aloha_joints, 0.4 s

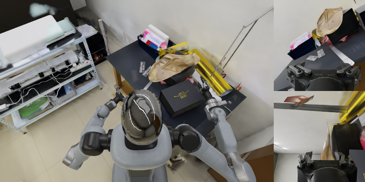R joints -116 39 67 112 145 -12 -6, 470 -473 258, 99 13 -4, -4 -3 -100, 67. L joints 77 -57 -15 -107 5 -2 18, 511 70 94, 75 -64 -17, -62 -58 -52, 102. Camera -198 20 1214, 53 -2 -85, -4 -100 -1
[1.351, -0.996, -0.262, -1.860, 0.096, -0.039, 0.320, 1.00, -2.029, 0.678, 1.162, 1.961, 2.538, -0.207, -0.110, 0.66]

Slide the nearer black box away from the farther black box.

[1.316, -0.983, -0.229, -1.843, 0.128, -0.067, 0.349, 1.00, -2.071, 0.693, 1.240, 1.901, 2.530, -0.320, -0.146, 0.67]
